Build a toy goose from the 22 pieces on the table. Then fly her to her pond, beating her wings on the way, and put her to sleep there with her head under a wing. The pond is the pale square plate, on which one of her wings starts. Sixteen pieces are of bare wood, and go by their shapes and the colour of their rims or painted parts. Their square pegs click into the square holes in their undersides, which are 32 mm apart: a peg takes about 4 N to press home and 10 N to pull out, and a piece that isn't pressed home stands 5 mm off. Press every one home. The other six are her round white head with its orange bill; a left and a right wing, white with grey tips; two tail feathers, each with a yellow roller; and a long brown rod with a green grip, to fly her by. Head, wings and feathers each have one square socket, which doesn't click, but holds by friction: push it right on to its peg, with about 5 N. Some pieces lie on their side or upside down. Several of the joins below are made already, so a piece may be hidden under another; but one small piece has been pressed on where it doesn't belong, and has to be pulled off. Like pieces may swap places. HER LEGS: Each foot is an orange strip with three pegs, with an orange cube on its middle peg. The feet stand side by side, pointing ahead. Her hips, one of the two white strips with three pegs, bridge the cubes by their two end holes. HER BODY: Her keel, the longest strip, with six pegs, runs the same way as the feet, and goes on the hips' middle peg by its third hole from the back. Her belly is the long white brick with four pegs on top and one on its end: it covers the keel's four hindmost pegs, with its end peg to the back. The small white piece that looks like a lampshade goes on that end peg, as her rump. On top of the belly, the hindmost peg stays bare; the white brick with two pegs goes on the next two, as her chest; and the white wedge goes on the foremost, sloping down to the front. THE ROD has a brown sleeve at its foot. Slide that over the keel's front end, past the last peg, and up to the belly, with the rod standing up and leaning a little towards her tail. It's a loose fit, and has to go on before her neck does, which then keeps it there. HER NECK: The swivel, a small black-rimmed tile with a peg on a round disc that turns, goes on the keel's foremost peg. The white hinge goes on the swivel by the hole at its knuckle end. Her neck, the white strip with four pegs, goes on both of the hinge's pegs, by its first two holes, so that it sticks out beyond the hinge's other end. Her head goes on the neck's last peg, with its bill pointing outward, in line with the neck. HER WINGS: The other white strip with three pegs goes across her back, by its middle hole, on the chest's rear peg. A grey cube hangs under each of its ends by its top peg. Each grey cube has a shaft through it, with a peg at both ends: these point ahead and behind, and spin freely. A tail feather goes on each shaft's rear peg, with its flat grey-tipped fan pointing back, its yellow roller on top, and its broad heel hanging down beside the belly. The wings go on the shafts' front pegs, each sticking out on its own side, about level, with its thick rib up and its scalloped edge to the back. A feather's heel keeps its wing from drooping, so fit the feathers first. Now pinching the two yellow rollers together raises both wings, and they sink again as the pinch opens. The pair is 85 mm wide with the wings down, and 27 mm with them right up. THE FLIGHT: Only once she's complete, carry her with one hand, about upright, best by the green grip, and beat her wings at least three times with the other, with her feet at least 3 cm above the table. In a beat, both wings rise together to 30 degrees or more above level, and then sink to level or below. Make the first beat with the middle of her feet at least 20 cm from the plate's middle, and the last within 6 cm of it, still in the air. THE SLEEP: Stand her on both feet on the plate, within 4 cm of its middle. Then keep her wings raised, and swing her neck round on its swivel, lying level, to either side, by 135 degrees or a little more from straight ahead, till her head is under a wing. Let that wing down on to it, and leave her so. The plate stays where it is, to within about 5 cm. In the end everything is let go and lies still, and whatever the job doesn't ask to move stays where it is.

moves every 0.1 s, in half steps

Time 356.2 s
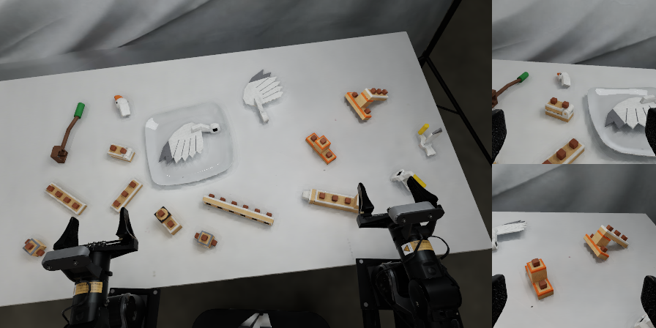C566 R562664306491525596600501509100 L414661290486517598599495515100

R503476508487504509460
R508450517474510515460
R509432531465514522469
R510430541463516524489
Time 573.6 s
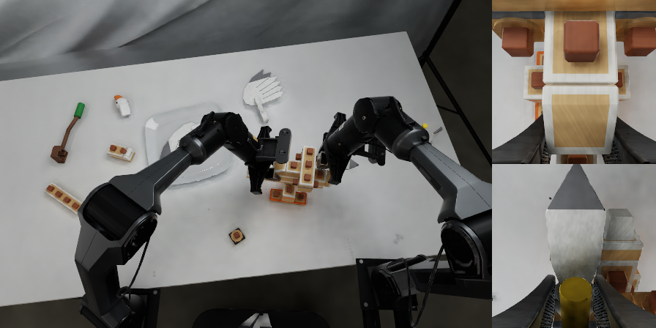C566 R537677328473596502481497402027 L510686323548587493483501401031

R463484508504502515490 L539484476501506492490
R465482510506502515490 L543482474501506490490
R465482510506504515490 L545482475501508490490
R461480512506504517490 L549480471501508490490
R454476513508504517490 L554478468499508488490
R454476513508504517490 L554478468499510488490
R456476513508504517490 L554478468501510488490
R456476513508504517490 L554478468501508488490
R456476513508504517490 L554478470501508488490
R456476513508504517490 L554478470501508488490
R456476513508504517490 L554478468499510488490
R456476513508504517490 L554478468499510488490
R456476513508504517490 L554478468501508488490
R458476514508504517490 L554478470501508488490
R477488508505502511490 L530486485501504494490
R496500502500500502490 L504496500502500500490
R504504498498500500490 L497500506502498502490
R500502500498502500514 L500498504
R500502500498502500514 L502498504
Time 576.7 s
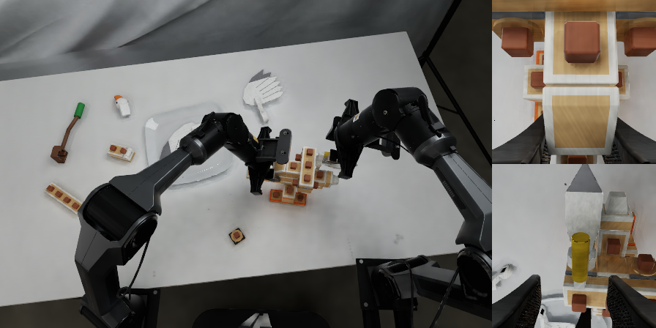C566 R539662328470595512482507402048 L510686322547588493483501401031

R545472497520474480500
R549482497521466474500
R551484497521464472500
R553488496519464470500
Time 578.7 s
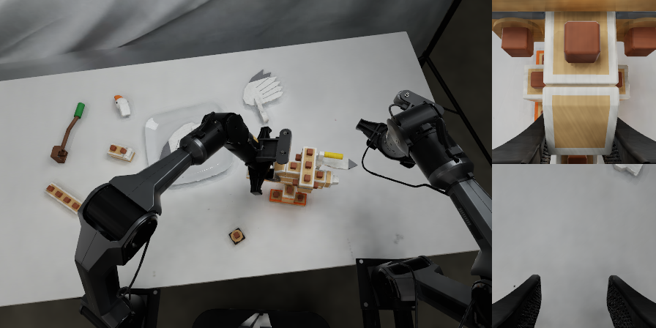C566 R569663327524594525581495442048 L510686322547588493483501401031

R546514503486462464500
R534510504491474475500
R532508503490476477500
R530508503490478479500
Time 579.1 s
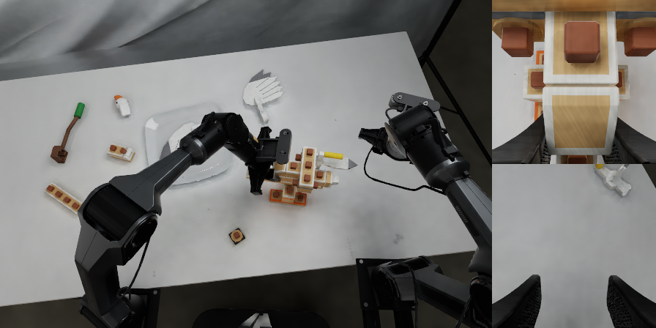C566 R573665327532592524588481456048 L510686322547588493483501401031

R530508503488478479500
R524506503492484483500
R522506504492484483500
R524506503492482483500
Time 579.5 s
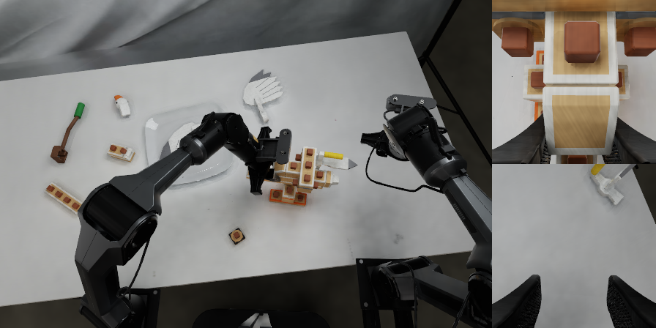C566 R575666327537590524590473465048 L510686322547588493483501401031

R526506503490480481500
R524506503490482481500
R518504502493488487500
R514502501497494492500
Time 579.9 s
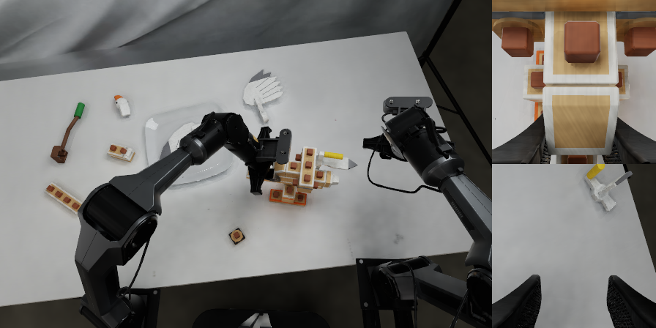C566 R577667327541588523590466474048 L510686322547588493483501401031

R510502501499496494500
R510502503
R508500503
R508500503
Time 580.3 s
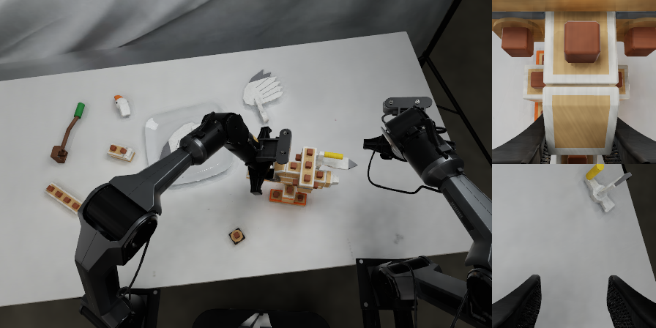C566 R578667327541588523590464474048 L510686322547588493483501401031

R506500501
R504502500
hold
R512504501493488491500
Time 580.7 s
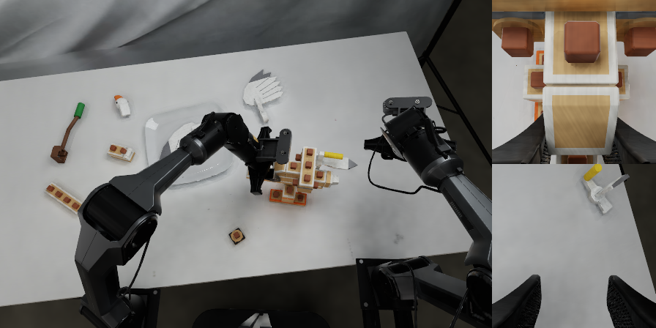C566 R579667327543587523590463476048 L510686322547588493483501401031

R522504502486478482500
R528506501480470476500
R530506501479466472500
R530506501479466472500
